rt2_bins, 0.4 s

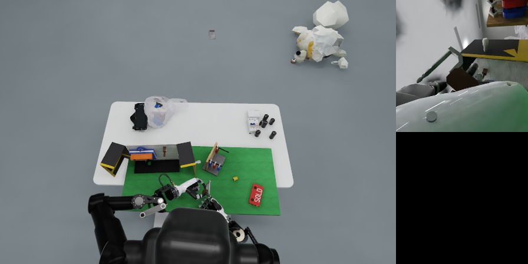R 280 -56 175, 81 35 48, 40 26 -88, 43, tips -56 108 187, -62 173 204, -63 120 151, -83 124 141, -103 129 132. L 285 -52 179, -25 -95 -17, 93 -18 -33, 29, tips 36 112 188, 38 178 198, 43 126 147, 64 131 139, 85 135 132. Camera 34 -18 1286, 47 1 -88, 4 -100 1

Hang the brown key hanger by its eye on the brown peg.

0 128 128 128 128 128 128 124 128 128 128 128 128 128 128 128 128 128 128 128 128 128 128 128 128 128 128 128 127 255 128 128 128 128 128 128 128 128 128 128 128 128 128 128 128
